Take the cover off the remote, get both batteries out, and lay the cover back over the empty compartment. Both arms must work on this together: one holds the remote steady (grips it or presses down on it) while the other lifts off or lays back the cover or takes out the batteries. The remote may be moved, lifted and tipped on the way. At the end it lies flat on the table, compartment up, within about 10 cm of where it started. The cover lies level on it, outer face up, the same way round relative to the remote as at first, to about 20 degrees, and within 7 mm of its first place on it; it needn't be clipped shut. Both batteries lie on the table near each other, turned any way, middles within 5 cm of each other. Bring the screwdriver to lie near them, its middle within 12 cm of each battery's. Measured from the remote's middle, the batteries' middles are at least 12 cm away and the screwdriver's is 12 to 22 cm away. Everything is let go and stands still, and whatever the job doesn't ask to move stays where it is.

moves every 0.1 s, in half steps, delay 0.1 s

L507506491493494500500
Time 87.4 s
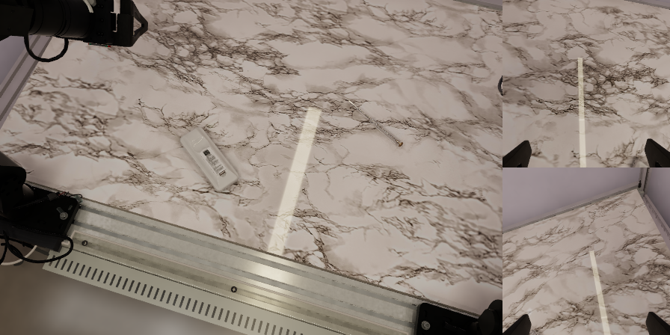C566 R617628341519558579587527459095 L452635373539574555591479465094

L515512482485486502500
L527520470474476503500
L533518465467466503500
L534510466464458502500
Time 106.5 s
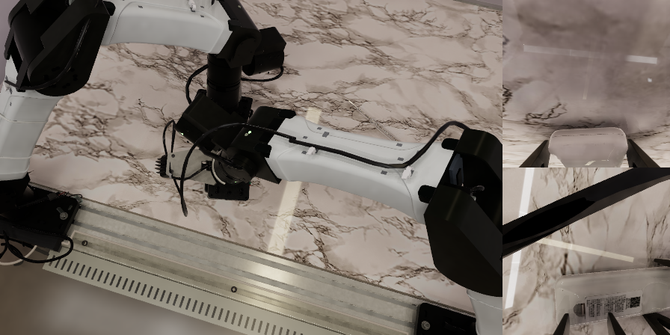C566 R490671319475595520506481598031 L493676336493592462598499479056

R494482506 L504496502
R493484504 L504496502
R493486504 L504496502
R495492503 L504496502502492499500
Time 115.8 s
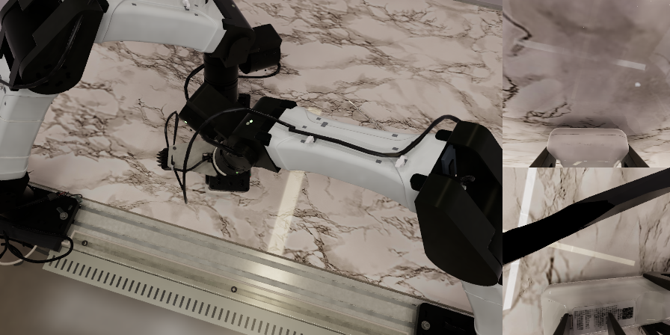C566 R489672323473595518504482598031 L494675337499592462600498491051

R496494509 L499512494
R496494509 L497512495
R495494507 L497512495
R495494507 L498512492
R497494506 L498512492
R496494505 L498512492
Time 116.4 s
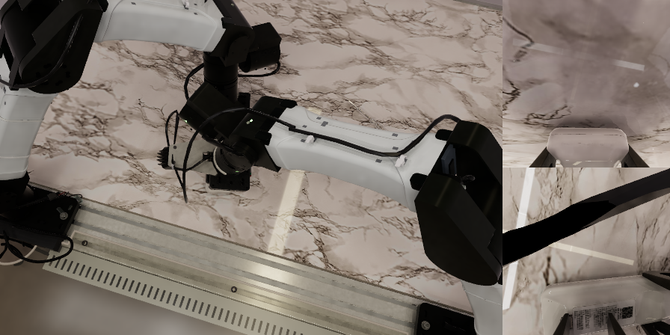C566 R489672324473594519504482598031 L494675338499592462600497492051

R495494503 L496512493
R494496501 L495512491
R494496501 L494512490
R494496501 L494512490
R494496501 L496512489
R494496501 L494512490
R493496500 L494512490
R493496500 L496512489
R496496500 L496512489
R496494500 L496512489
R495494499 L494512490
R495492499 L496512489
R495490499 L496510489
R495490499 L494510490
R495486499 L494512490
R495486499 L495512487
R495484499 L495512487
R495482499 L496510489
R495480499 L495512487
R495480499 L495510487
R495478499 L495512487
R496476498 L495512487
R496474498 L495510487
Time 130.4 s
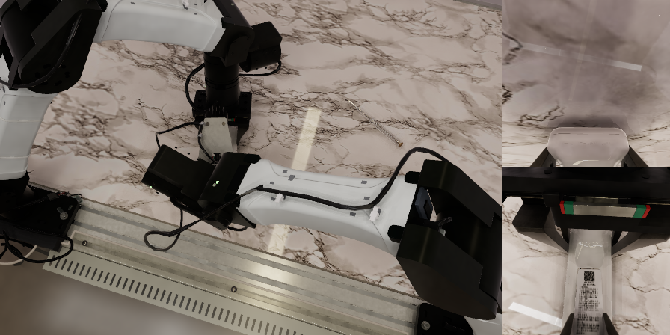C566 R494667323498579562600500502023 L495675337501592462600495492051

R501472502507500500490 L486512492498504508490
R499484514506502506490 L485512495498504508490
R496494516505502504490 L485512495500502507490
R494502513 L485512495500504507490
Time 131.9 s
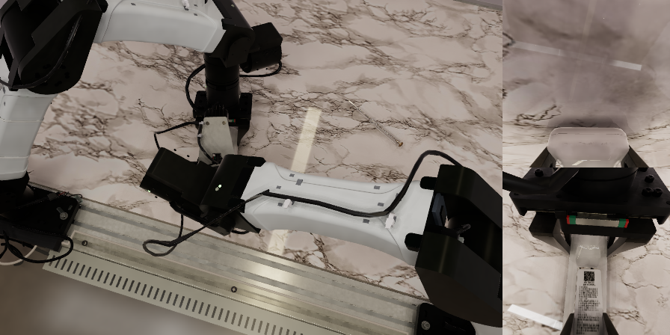C566 R494663322498577564600500503023 L495675337501592462600495492051

L485510495500502507490
L486510496500502507490
L486512496500502507490
L486510496500502507490
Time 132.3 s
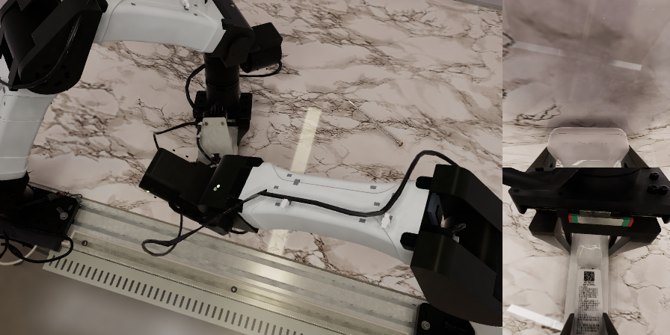C566 R494663323498576564600500503023 L495675337501592462600495492051

L485510495500502507490
L486510496500502507490
R520506495507502500490 L486510496500502507490
R538510494517504502490 L486510496500502507490
R567516491531508501490 L486510496500502507490
R579504493539510503490 L486510496500502507490
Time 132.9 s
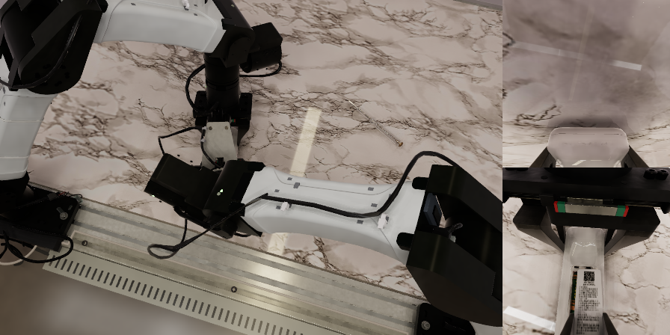C566 R498668322500574568600498502022 L495675337501593462600495492051

R562486499535510505490 L486510496500502507490
R571496502531512498490 L484512496500504507490
R565504508526512497490 L484512496500504507490
R544498509524508505490 L484512496500504507490
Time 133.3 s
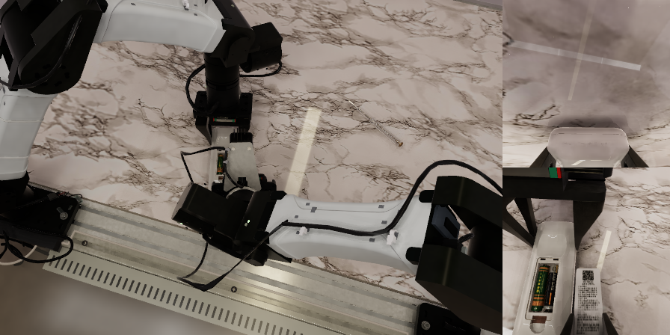C566 R507672320503565576600496500022 L495675337502592462600495492051

R528492512519506509490 L484512496500504507490
R516488511516504511490 L484510496500504507490
R513490511513504511490 L484510496500504507490
R515492510510504508490 L484510496500504507490
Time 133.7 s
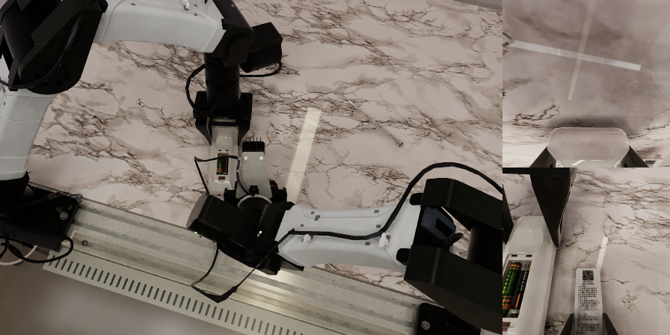C566 R510674321502562579600498498022 L495675337502592462600495492051

R516496507507504505490 L484512496500504507490
R517502506506502503490 L484510496500504507490
R518506503505502501490 L484510496500504507490
R520510502 L484510496500504507490
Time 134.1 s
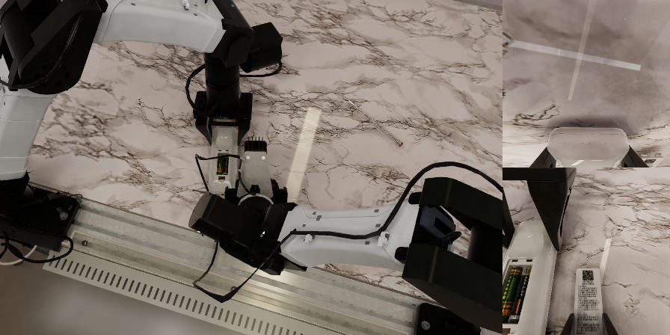C566 R510675321501560580600501498022 L495675337502592462600495492051

R517510502 L484512496500504507490
R517508502 L484512496500504507490
R519510501 L485510495500504507490
R521512500502504496522 L484510496500504507490
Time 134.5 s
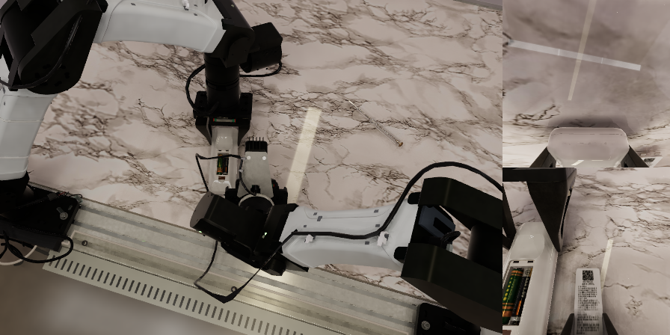C566 R509675322500560580600502498022 L495675337502592462600495492051

R522512499502504496522 L484510496500504507490
R522512499502504496518 L484510496500504507490
R523510500 L484510496500504507490
R519508501 L484510496500504507490
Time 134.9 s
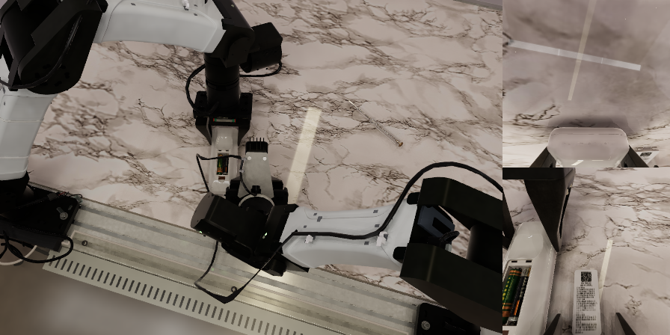C566 R510675322501560580600501498043 L495675337502592462600495492051

R513504502 L484510496500504507490
R504500502 L484510496500504507490
L485510495500504507490
L484510496500504507490
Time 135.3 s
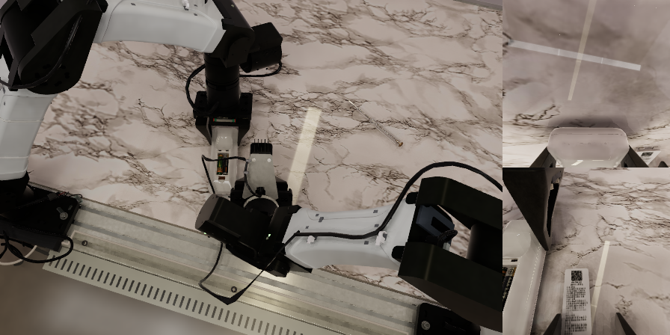C566 R512676322502559581600500497043 L495675337502592462600495492051

L484510496500504507490
L484510496500504507490
L485510495500504507490
L484510496500504507490
L484510496500504507490
L484512496500504507490
L484510496500504507490
L484512496500504507490
L484510496500504507490
L485510495500504507490
R499492498 L484510496500504507490
R499484498 L484510496500504507490
R499468498 L484510496500504507490
R499452498 L484510496500504507490
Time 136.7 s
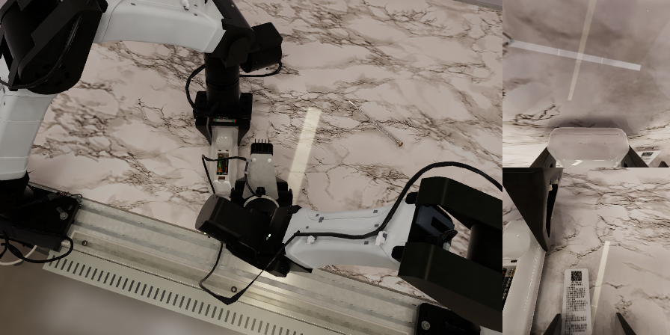C566 R512676322503559581600500497043 L495675337502592462600495492051

R508430502500494500500 L484510496500504507490
R516410507500492504500 L484510496500504507490
R540416516501482506500 L485510495500504507490
R562440519498476504500 L485510495500504507490
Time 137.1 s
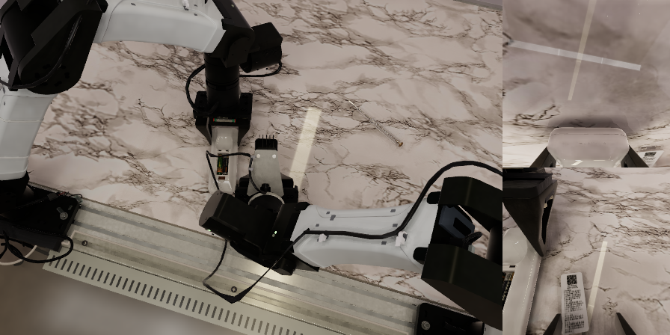C566 R516668323502558581600500497043 L495675337502592462600495492051

R574468519496468500500 L484510496500504507490
R534476515495470503500 L484510496500504507490
R521472516498466508500 L484510496500504507490
R517468518500462512500 L484510496500504507490
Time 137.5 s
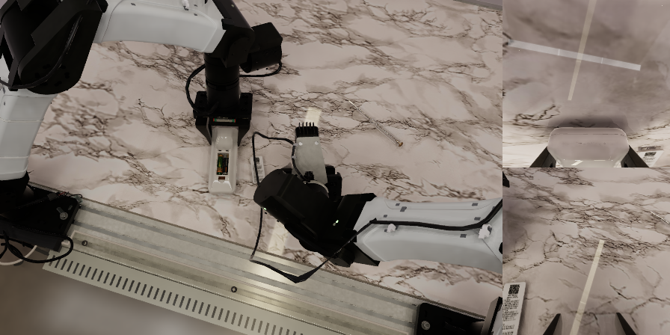C566 R531668325499562579600495505043 L495675337502592462600495492051

R541470518499458510500 L484510496500504507490
R526466520502466511500 L484510496500504507490
R517462520504462511500 L484510496500504507490
R516464519504458511500 L484510496500504507490
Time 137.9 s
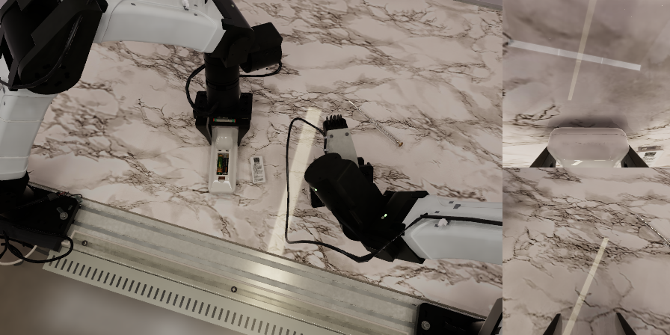C566 R542668328491564576599496514043 L495675337502592462600495492051

R536470518501454509500 L484510496500504507490
R526466520503462510500 L484510496500504507490
R516462519506458510500 L484510496500504507490
R515466514506454510500 L484510496500504507490
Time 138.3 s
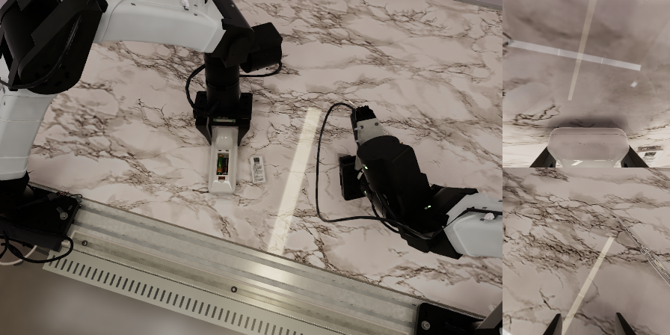C566 R553668331483566573597498524043 L495675337502592462600495492051

R537470515505450509500 L484510496500504507490
R525468515507458508500 L485510495500504507490
R517466513508454509500 L485510495500504507490
R515468510507450508500 L484510496500504507490
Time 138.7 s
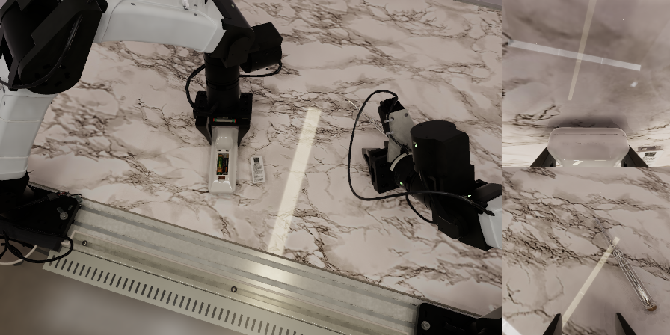C566 R564667334476568569594499534043 L495675337502592462600495492051

R538472513505448509500 L484510496500504507490
R527470510506456506500 L484510496500504507490
R515468510509452507500 L484510496500504507490
R505464516510450506500 L484510496500504507490
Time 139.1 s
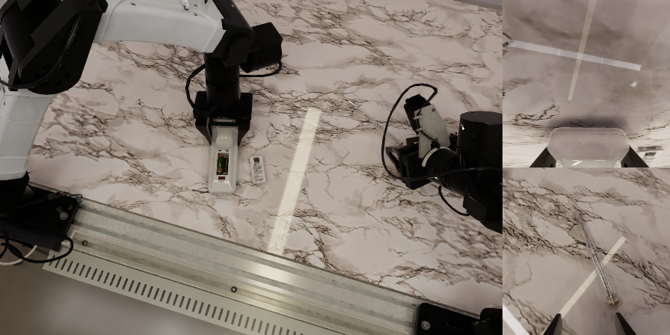C566 R575669334468570564590502543043 L495675337502592462600495492051

R514460524511452507500 L484510496500504507490
R517464525511458507500 L484510496500504507490
R494468513510462508500 L484510496500504507490
R481478511510466508500 L484510496500504507490
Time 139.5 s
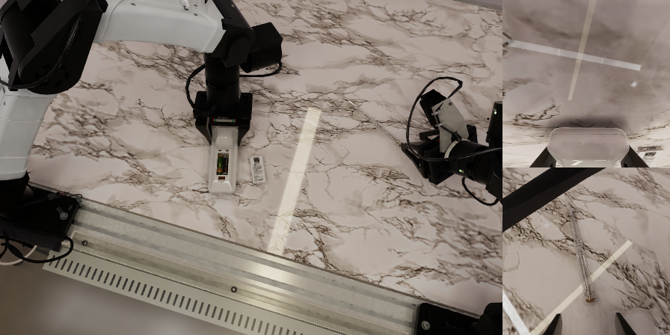C566 R582668337461570560585502553043 L495675337502592462600495492051

R479484515510470508500 L484510496500504507490
R483488522510474508500 L484510496500504507490
R486484524511478507500 L484510496500504507490
R484472523514480508500 L485510495500504507490
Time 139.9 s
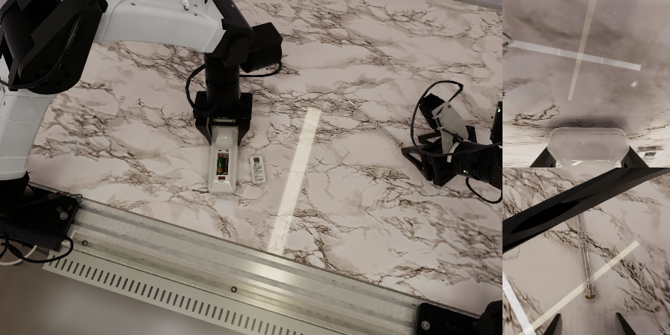C566 R582672337456571555581504558043 L495675337502592462600495492051

R479470524514482508500 L484510496500504507490
R478472527516484507500 L484510496500504507490
R477478528514486508500 L484510496500504507490
R477478528517486509500 L484510496500504507490
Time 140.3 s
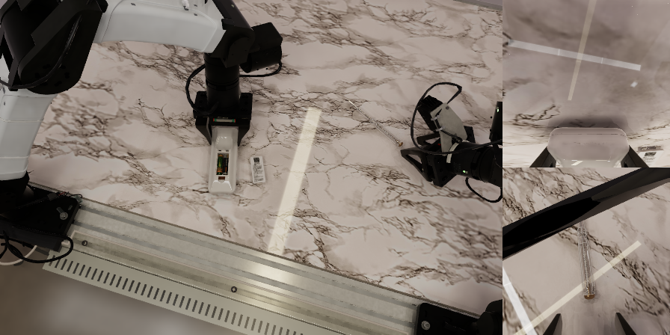C566 R582673337456572554580505560043 L495675337502592462600495492051

R477472528517486509500 L485510495500504507490
R477466528517486509500 L484510496500504507490
R476464523517486509500 L484510496500504507490
R476464523517486509500 L484510496500504507490
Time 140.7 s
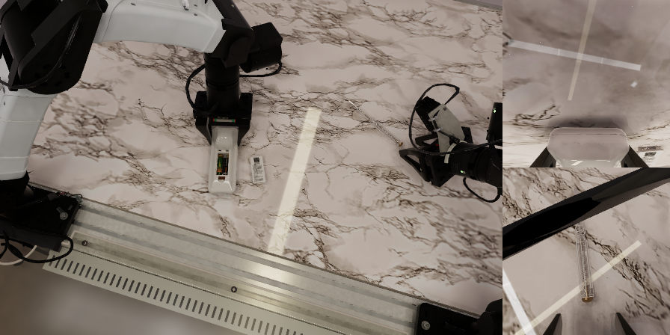C566 R582674337456571554580505560043 L495675337502592462600495492051

R476464523517486509500 L484512496500504507490
R475464521514486508500 L484510496500504507490
R479468519514488508500 L484510496500504507490
R484474516510492506500 L484510496500504507490
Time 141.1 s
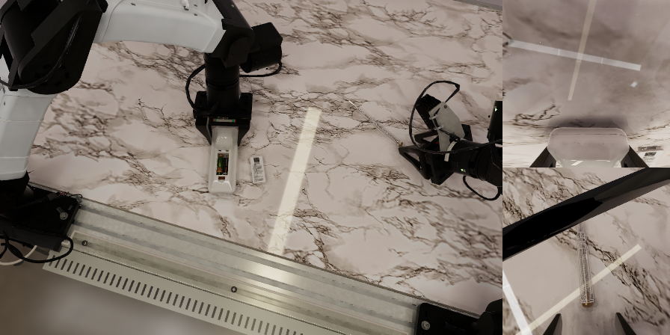C566 R581672340453568556578504562043 L495675337502592462600495492051

R488484507506494503500 L485510495500504507490
R491492501 L484510496500504507490
R496496500 L484510496500504507490
L484510496500504507490
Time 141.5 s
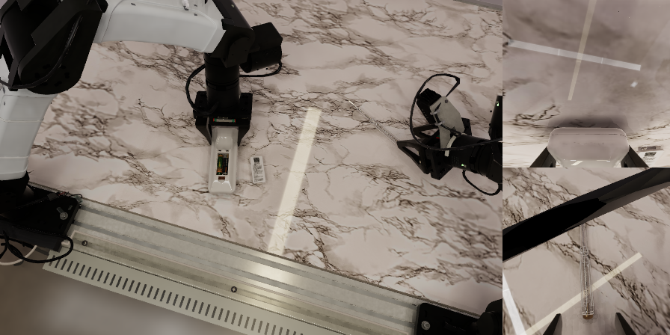C566 R579670340450566556577503564043 L495675337502592462600495492051

L484510496500504507490
L484510496500504507490
R495502507 L484510496500504507490
R489506513500500500500 L485510495500504507490
R484512523500498500500 L485510495500504507490
R480522530 L484510496500504507490
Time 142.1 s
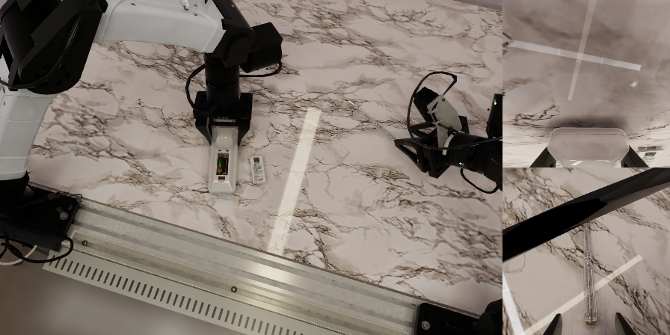C566 R577669342449565556575502566043 L495675337502592462600495492051

R482530529496500500500 L484510496500504507490
R483530526 L484510496500504507490
R492528521 L484510496500504507490
R498526517497506499500 L484510496500504507490
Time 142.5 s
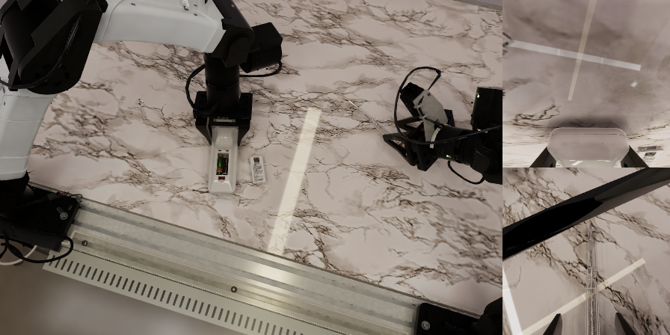C566 R573672346446565554573503569043 L495675337502592462600495492051

R503526510497506499500 L484510496500504507490
R507528508496506498500 L484510496500504507490
R506526506496506498500 L484510496500504507490
R507524505496506498500 L484510496500504507490
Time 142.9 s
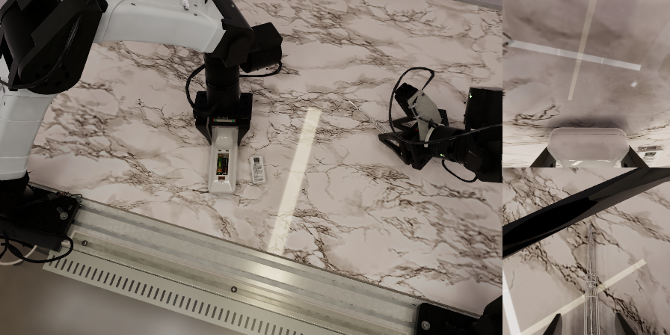C566 R572675347446565554572503569043 L495675337502592462600495492051

R506518503497506499500 L484510496500504507490
R508516502497508499500 L484510496500504507490
R508514502496508498500 L484510496500504507490
R509514499496508498500 L485510495500504507490
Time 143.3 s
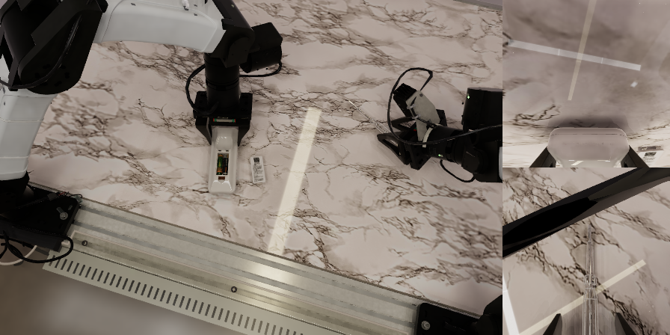C566 R572675348446564555572502569043 L495675337502592462600495492051

R508516498495506499460 L484510496500504507490
R508516498495506499460 L484510496500504507490
R507516496495506499474 L484510496500504507490
R506516494495504499489 L484510496500504507490
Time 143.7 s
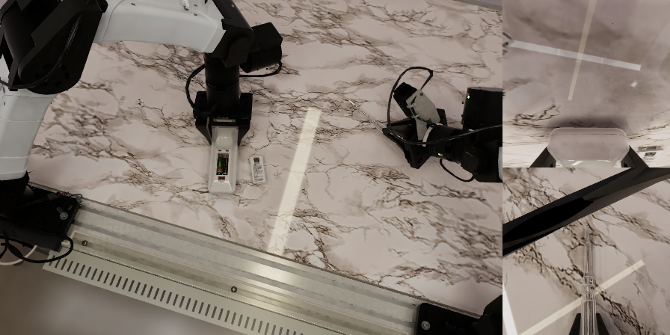C566 R572675348447564555573502568012 L495675337502592462600495492051

R506516494495504499489 L484510496500504507490
R505516493494502497489 L484510496500504507490
R504508491494502497490 L484510496500504507490
R503498489494502497490 L485510495500504507490
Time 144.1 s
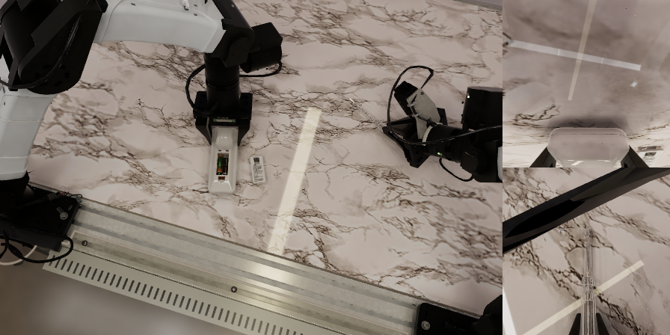C566 R572675349447563556574502568012 L495675337502592462600495492051

R505482488494502497490 L484510496500504507490
R506464487494502497490 L484510496500504507490
R507444484495500499490 L484510496500504507490
R506428487 L485510495500504507490
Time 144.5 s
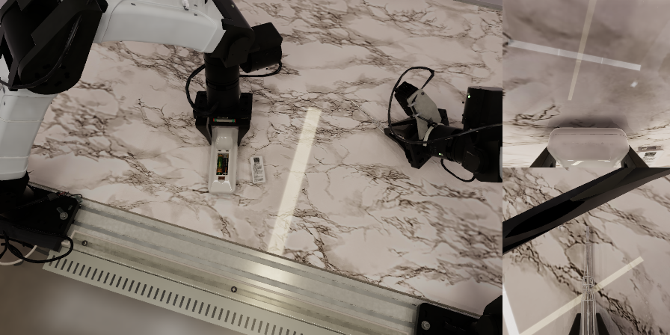C566 R573675346449567554575504566012 L495675337502592462600495492051

R503430498 L485510495500504507490
R500442504508496502490 L484510496500504507490
R500460507506496503490 L484512496500504507490
R500468507506496503490 L484510496500504507490
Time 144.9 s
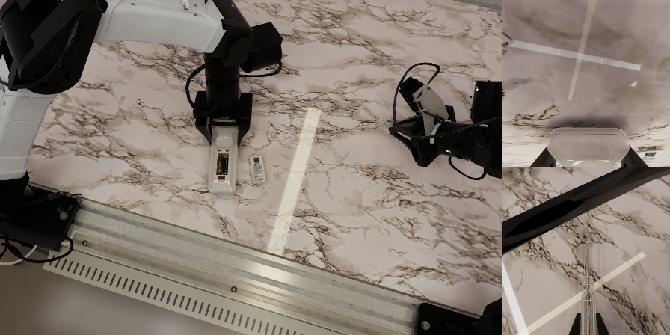C566 R573671345449569552575505566012 L495675337502592462600495492051

R500466512508496502490 L484510496500504507490
R501464513511496503490 L484510496500504507490
R499464514513496502490 L484510496500504507490
R498470508511496503490 L484510496500504507490
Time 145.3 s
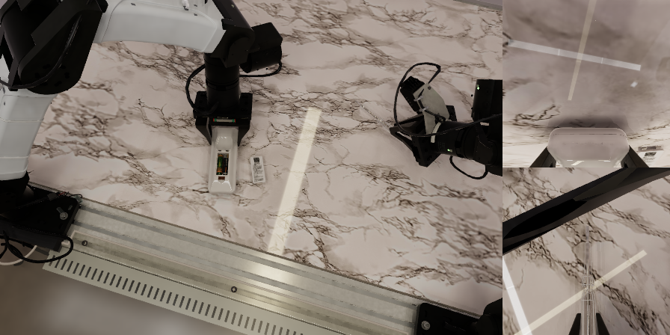C566 R574669346450568553575504566012 L495675337502592462600495492051

R495480503506496503490 L484510496500504507490
R496492500 L484510496500504507490
R498498501 L484510496500504507490
L484510496500504507490
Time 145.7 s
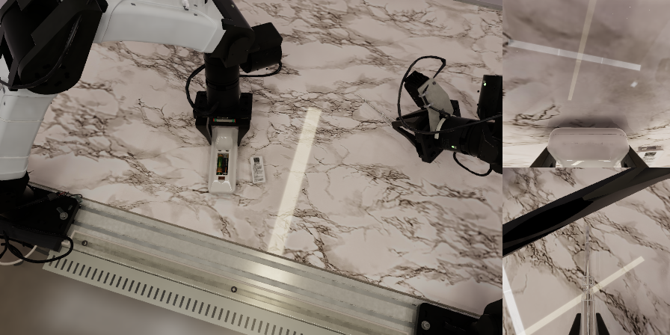C566 R573666346448566554574503567012 L495675337502592462600495492051

L484510496500504507490
L484510496500504507490
L485510495500504507490
L485510495500504507490
L484510496500504507490
L484510496500504507490
L484510496500504507490
L484510496500504507490
R496498498502494492490 L484510496500504507490
R491492493505488485490 L484510496500504507490
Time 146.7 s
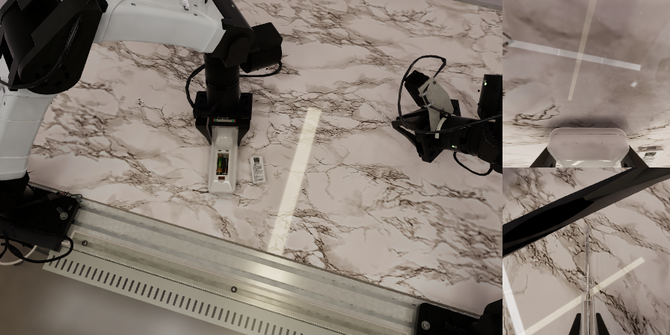C566 R573666346447566554574503568012 L495675337502592462600495492051

R487482489511480475490 L484510496500504507490
R482474485517472465490 L484510496500504507490
R476466482520466458490 L484510496500504507490
R473466481520464456490 L484510496500504507490
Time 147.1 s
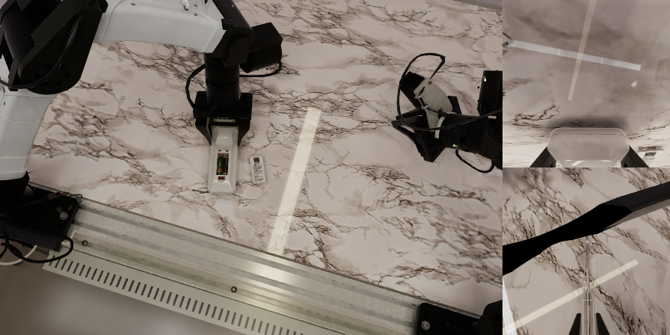C566 R571662346449568553565490575012 L495675337502592462600495492051

R473472478519464454490 L484510496500504507490
R476476475517464453490 L484510496500504507490
R474478476516466451490 L485510495500504507490
R475476477517466450490 L485510495500504507490
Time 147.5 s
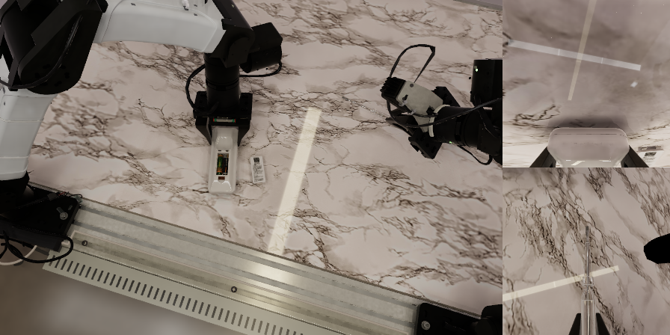C566 R566656344453572551547471584012 L495675337502592462600495492051

R472478477517466450490 L484510496500504507490
R472482477517466450490 L484510496500504507490
R471484478517466450490 L484510496500504507490
R469484479518466452490 L484510496500504507490
